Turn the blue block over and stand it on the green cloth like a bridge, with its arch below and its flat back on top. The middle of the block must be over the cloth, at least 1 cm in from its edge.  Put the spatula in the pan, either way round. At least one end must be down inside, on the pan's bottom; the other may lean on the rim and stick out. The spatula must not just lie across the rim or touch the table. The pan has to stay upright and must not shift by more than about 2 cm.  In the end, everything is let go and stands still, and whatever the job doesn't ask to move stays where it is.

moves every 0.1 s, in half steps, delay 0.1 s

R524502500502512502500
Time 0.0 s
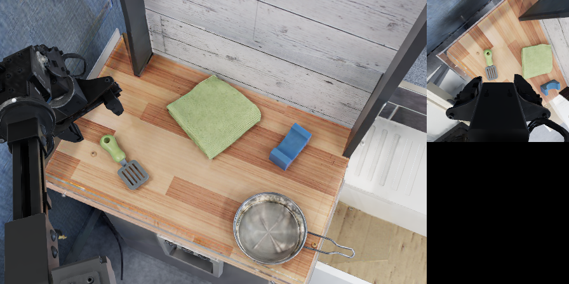C569 R465663322521597510415523453050

R544504501506522506500
R564508500508534506500
R572512497507538508500
R548508497504526506500
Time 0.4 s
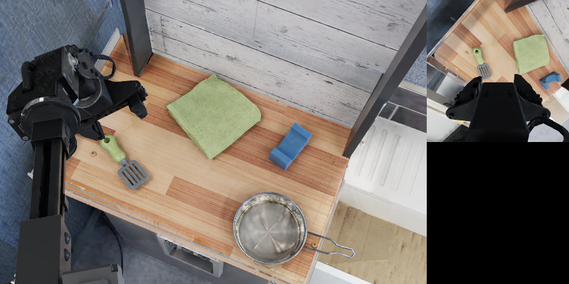C569 R475665322520598509407522469050

R550512497504528506500
R560516500507534508500
R546514497504526506500
R550516495504526506500
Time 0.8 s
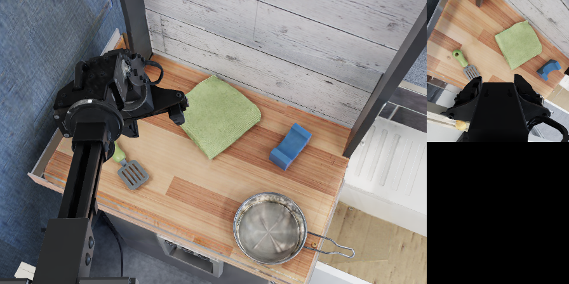C569 R486666322519598509403520489050

R558522498507532508500
R546518495504526506500
R548520495504528506500
R558526498505534508500
